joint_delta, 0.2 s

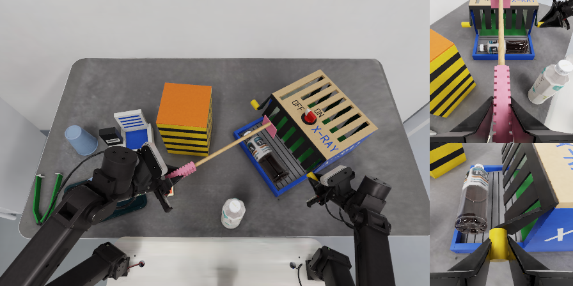R joints -24 50 26 -24 -43 -40, 254 -292 121, 69 42 -58, 52 -86 -1, 20. L joints -32 54 59 -46 20 19, 212 106 261, 40 -66 -64, -85 -52 0, 18. Camera 2 8 893, 43 1 -90, 2 -100 0

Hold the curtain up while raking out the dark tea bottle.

R466563500541475468488 L500500501498500500482
